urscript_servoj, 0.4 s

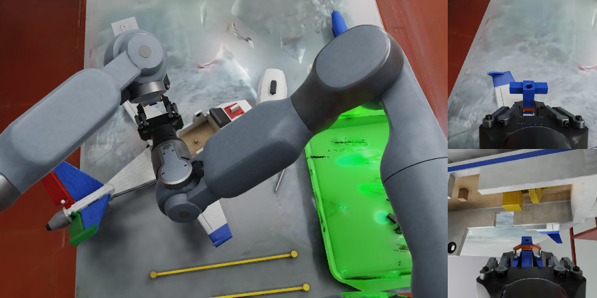R joints -152 -79 87 97 -72 -30 -77, 615 9 105, 92 -5 -38, 4 100 -2, 45. L joints -31 -70 68 -79 -151 26 -66, 626 8 109, 38 -4 -92, -5 -100 3, 18. Camera 113 41 900, 38 -16 -91, -38 -92 0
servoj([-2.6596, -1.3763, 1.5111, 1.6901, -1.2631, -0.5196, -1.3434]) # right
rq_move(143) # right
servoj([-0.5346, -1.2255, 1.1888, -1.3768, -2.6329, 0.4463, -1.1585]) # left
rq_move(211) # left

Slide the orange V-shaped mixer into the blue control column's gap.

servoj([-2.6704, -1.3697, 1.5226, 1.6891, -1.2723, -0.5124, -1.3462]) # right
rq_move(243) # right
servoj([-0.5346, -1.2255, 1.1888, -1.3769, -2.6340, 0.4464, -1.1585]) # left
rq_move(255) # left
